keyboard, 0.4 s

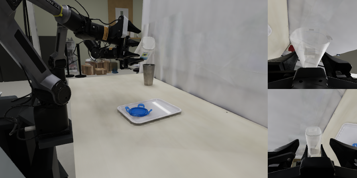R 12 19 707, 87 24 43, -5 91 -41, 98. L 34 62 797, 97 -6 -24, 5 -91 41, 69. Camera 323, 0 29 96, 100 0 0

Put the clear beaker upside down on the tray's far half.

R> d17 f7 w10 k1 L> x7
